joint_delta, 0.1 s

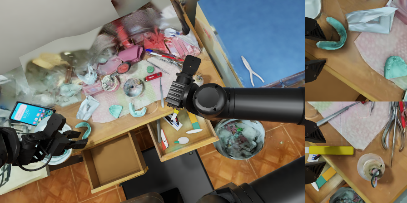R joints 94 -94 -71 -143 -159 -17 -71, 283 -283 58, 3 2 -100, -70 -71 -4, 40. L joints 57 126 44 -128 113 54 18, 309 185 53, 5 -10 -99, -82 -57 2, 41. Camera 178 -237 769, 22 9 -97, -36 -92 -16

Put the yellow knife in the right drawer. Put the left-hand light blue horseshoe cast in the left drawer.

R500493500504499492496502 L500502502504492503490501
